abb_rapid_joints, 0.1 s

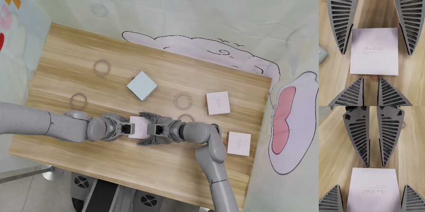R joints -41 -55 -47 -93 13 -4 69, 428 -86 35, -9 67 -74, 98 18 5, 114. L joints -44 7 143 -109 -108 26 8, 423 -19 42, 15 -19 -97, -97 -20 -11, 26. Camera 388 -177 1198, 13 4 -99, 25 -97 0
T_ROB_R: MoveAbsJ [-41.0,-54.6,-47.1,-92.7,12.7,-4.0,69.0], vmax, fine, tool0;
T_ROB_R: g_MoveTo 113.9;
T_ROB_L: MoveAbsJ [-44.3,7.3,142.8,-108.6,-108.1,25.7,8.0], vmax, fine, tool0;
T_ROB_L: g_MoveTo 26.0;

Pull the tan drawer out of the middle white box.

T_ROB_R: MoveAbsJ [-40.2,-55.0,-47.5,-92.8,12.9,-4.5,68.7], vmax, fine, tool0;
T_ROB_R: g_MoveTo 109.1;
T_ROB_L: MoveAbsJ [-41.4,5.6,143.5,-104.9,-105.8,25.5,5.4], vmax, fine, tool0;
T_ROB_L: g_MoveTo 21.0;
